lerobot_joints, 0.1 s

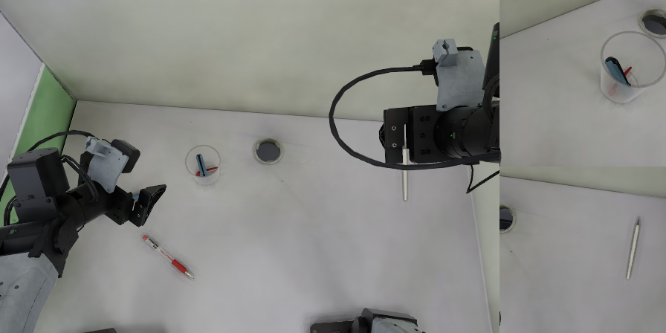R joints -12 78 99 -84 -6 -11, 279 -270 311, 47 0 -88, 2 -100 1, 98. L joints 5 66 38 -22 33 29, 306 167 140, 59 -49 -64, -61 -79 4, 98. Camera 63 -19 765, 37 -2 -93, -7 -100 0
{"right_j1.pos": -11.7, "right_j2.pos": 77.5, "right_j3.pos": 98.5, "right_j4.pos": -83.7, "right_j5.pos": -5.7, "right_j6.pos": -11.2, "right_grip.pos": 100, "left_j1.pos": 5.4, "left_j2.pos": 66.4, "left_j3.pos": 38.5, "left_j4.pos": -21.7, "left_j5.pos": 32.7, "left_j6.pos": 29.4, "left_grip.pos": 100}

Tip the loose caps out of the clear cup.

{"right_j1.pos": -11.7, "right_j2.pos": 77.5, "right_j3.pos": 98.5, "right_j4.pos": -83.7, "right_j5.pos": -5.7, "right_j6.pos": -11.2, "right_grip.pos": 100, "left_j1.pos": 4.3, "left_j2.pos": 72.8, "left_j3.pos": 33.1, "left_j4.pos": -4.9, "left_j5.pos": 42.2, "left_j6.pos": 32.4, "left_grip.pos": 100}
